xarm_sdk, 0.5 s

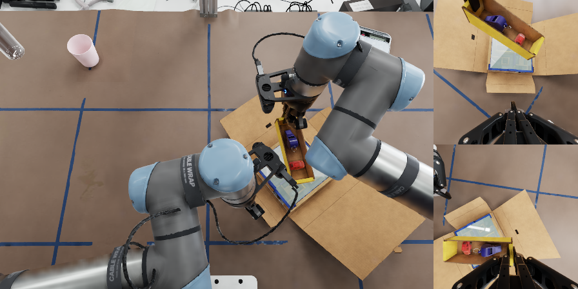R 505 -212 132, 0 -1 -100, 99 16 -1, 10. L 299 -97 99, -1 -20 -98, -78 -61 13, 0. Camera 189 -20 792, 35 -1 -94, -1 -100 1
right.set_servo_cartesian([504.6, -212.4, 132.4, -179.7, 0.5, 99.4])
right.set_gripper_position(93)
left.set_servo_cartesian([299.1, -97.4, 99.0, 172.2, -8.4, -50.8])
left.set_gripper_position(4)

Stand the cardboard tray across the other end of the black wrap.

right.set_servo_cartesian([532.9, -292.2, 92.1, -179.5, 0.3, 126.7])
right.set_gripper_position(1)
left.set_servo_cartesian([295.5, -109.8, 89.8, 172.1, -9.1, -52.3])
left.set_gripper_position(0)
